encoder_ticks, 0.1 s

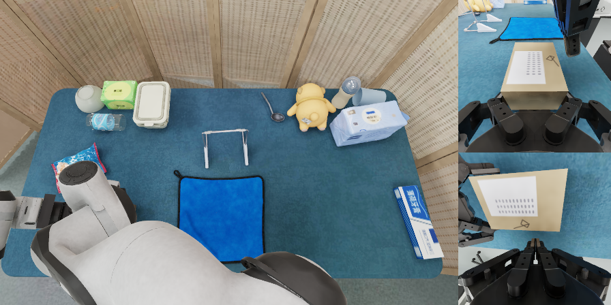R joints 49 35 15 -102 18 132 -1, 232 355 79, -36 13 -92, 6 -98 -16, 1. L joints 34 28 18 -134 -44 106 127, 289 430 27, 10 -81 -58, -99 -12 0, 83. Camera 247 0 849, 36 5 -93, 12 -99 0
2608,2450,2224,884,2258,3549,2036,1,2437,2369,2256,526,1548,3248,3488,83

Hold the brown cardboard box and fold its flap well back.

2614,2479,2222,918,2249,3545,2044,0,2437,2369,2256,526,1548,3248,3488,43
